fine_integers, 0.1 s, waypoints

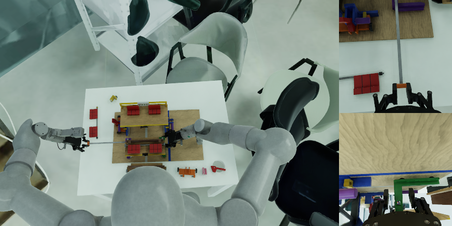R 400 -34 44, 2 70 -71, -100 2 0, 37. L 413 364 60, -1 -58 -81, -100 3 -1, 17. Camera 18 -35 1278, 40 -2 -92, -7 -100 -1
40035,-3389,4378,-17397,17822,7172,3746,41286,36371,6032,18338,-18970,5935,1665

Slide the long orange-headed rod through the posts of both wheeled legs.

40062,-2768,4054,-17378,17765,7232,0,41322,36432,6017,18325,-18973,5877,0
